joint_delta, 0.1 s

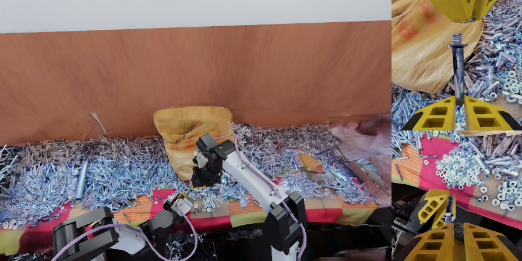R joints 37 114 108 -74 -23 21, 295 -9 490, -9 41 -91, 29 -86 -42, 10. L joints -57 97 21 63 -31 16, 279 40 423, 89 -42 -19, -46 -80 -38, 7. Camera -63 -19 1189, 69 3 -73, 6 -100 1

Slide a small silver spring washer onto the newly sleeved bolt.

R507487491518493503490 L500500500500500500493
